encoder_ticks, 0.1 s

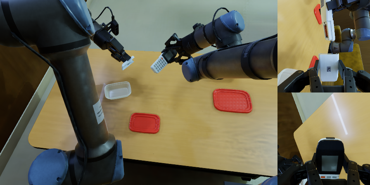R joints -60 -110 -118 -7 119 64, 543 2 148, 20 67 -71, -35 -63 -69, 53. L joints -70 -121 -87 -127 54 84, 484 171 168, -49 -80 -34, -33 -19 92, 44. Camera -105 2 760, 58 13 -81, 14 -99 -7
1365,800,709,1967,3401,2776,53,1248,672,1055,606,2662,3005,44

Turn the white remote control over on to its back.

1388,784,879,1557,3304,2716,13,1218,785,963,825,2764,2950,3
